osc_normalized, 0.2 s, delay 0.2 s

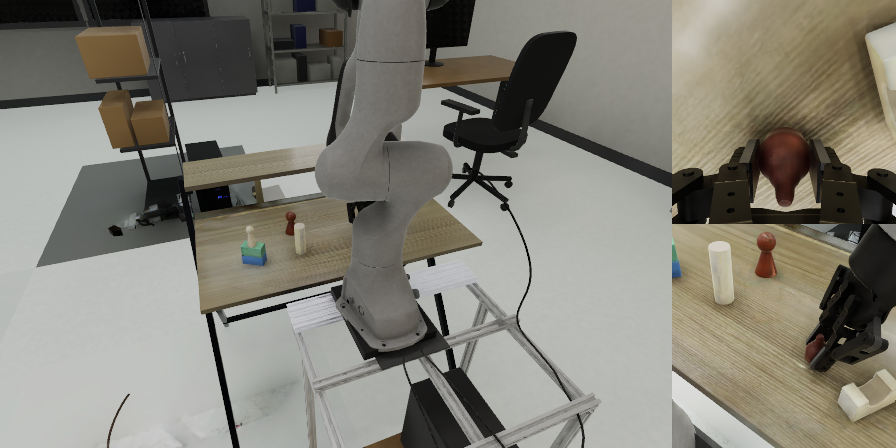R 231 -74 26, -26 31 -91, -77 -64 0, 29. Camera -562 304 663, 77 -29 -57, -35 -94 0

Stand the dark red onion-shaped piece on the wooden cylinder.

[0.017, 0.157, 0.183, 0.002, -0.005, 0.042, 1.00]
